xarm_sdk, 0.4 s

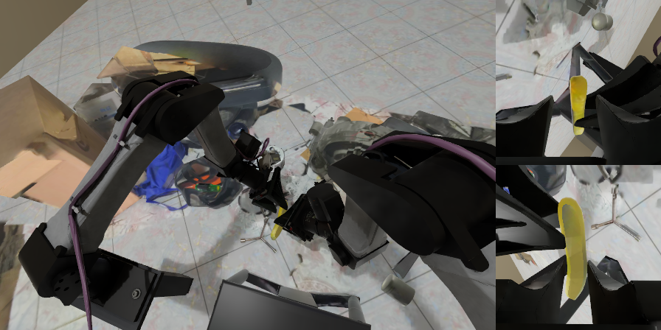R 239 30 188, 28 66 -70, -16 -69 -71, 26. L 285 49 182, -8 -80 -60, 10 -60 79, 50. Camera 83 -15 821, 43 27 -86, 29 -94 -15
right.set_servo_cartesian([238.8, 29.9, 187.9, -134.8, -4.7, -18.2])
right.set_gripper_position(258)
left.set_servo_cartesian([284.8, 49.3, 181.9, 127.1, 7.4, -0.3])
left.set_gripper_position(484)

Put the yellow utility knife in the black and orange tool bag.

right.set_servo_cartesian([238.7, 29.8, 187.8, -134.8, -4.7, -18.2])
right.set_gripper_position(0)
left.set_servo_cartesian([283.6, 35.8, 174.9, 126.9, 8.1, -0.2])
